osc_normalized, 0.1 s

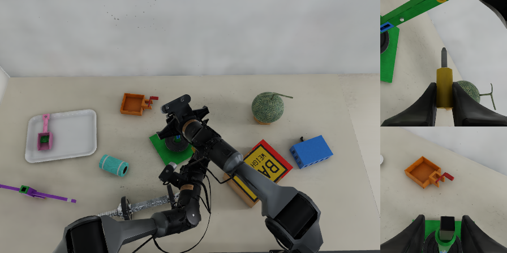R 422 30 240, 66 37 -65, 51 -86 2, 35. L 311 -39 191, 91 -19 -36, 25 -43 86, 14. Camera -2 -7 1046, 43 -1 -90, -2 -100 0

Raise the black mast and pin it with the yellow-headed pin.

[0.006, -0.007, -0.001, 0.003, 0.005, -0.008, 1.00, 0.000, 0.000, 0.000, 0.000, 0.000, 0.000, 1.00]
